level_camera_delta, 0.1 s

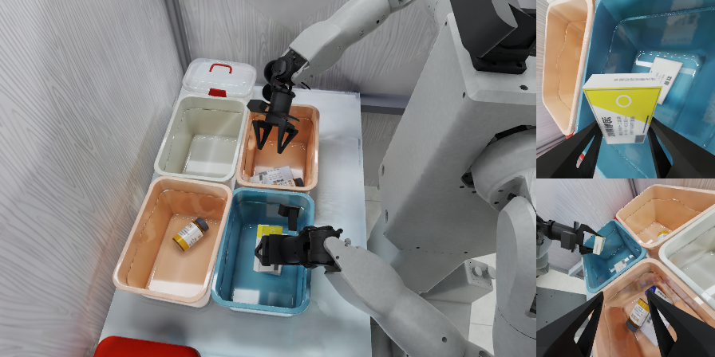R 6 793 621, -23 55 -80, -75 42 50, 65. L 1 857 347, -53 80 27, 85 50 17, 58. Camera 1030, 0 84 55, 100 0 0

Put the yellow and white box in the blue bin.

R511505499512509490499 L492523488488499494498
